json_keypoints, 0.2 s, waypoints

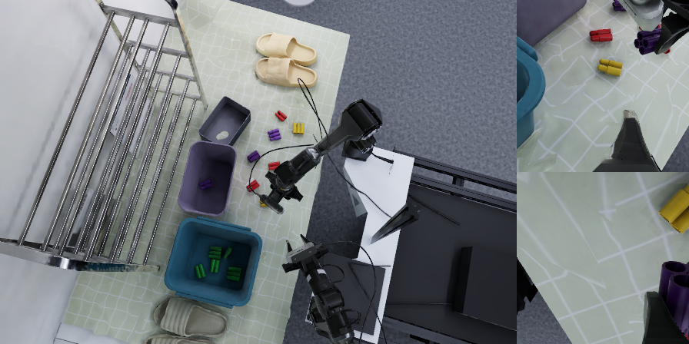R 223 -51 86, 2 -1 -100, 93 -37 2, 28. L 146 112 178, 50 -64 -58, -77 -64 5, 43. Camera 239 219 1309, 6 -25 -97, -97 -26 0
{"right": {"points": [221.2, -49.8, 206.0, 201.1, -42.0, 85.6, 245.5, -59.8, 86.5]}, "left": {"points": [86.1, 189.4, 248.0, 122.0, 92.3, 179.6, 170.2, 132.6, 176.7]}}

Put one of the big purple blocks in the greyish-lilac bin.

{"right": {"points": [240.7, -51.7, 227.4, 242.2, -39.4, 107.6, 259.9, -48.6, 108.5]}, "left": {"points": [86.1, 189.5, 247.9, 122.0, 92.3, 179.7, 170.2, 132.6, 176.6]}}
